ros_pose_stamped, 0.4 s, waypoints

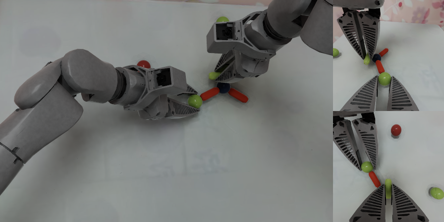R 548 -89 52, 1 15 -99, 100 -7 0, 15. L 491 -19 30, 3 -70 -71, -100 -2 -2, 33. Camera 285 132 799, 23 -11 -97, -8 -99 9
right_pose: {position: {x: 0.5481, y: -0.0890, z: 0.0520}, orientation: {x: -0.730, y: -0.679, z: -0.055, w: 0.054}}
right_gripper: {position: 0.0152}
left_pose: {position: {x: 0.4906, y: -0.0189, z: 0.0299}, orientation: {x: 0.658, y: -0.649, z: 0.277, w: 0.261}}
left_gripper: {position: 0.0329}

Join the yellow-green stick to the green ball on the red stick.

right_pose: {position: {x: 0.5151, y: -0.1114, z: 0.0691}, orientation: {x: -0.783, y: -0.617, z: -0.064, w: 0.048}}
right_gripper: {position: 0.0000}
left_pose: {position: {x: 0.5214, y: -0.0426, z: 0.0234}, orientation: {x: 0.693, y: -0.562, z: 0.351, w: 0.284}}
left_gripper: {position: 0.0000}
